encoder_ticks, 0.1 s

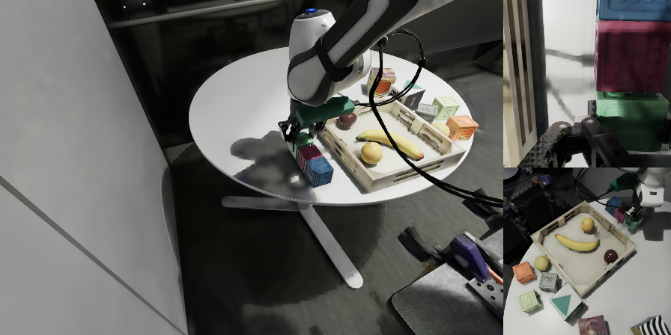R joints 18 43 -1 -101 4 143 22, 618 191 37, -3 1 -100, 11 99 1, 53. Camera 147 533 547, 65 -25 -72, -42 -90 -7
2258,2542,2032,897,2089,3677,2303,53

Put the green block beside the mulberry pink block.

2268,2543,2023,884,2082,3703,2317,13
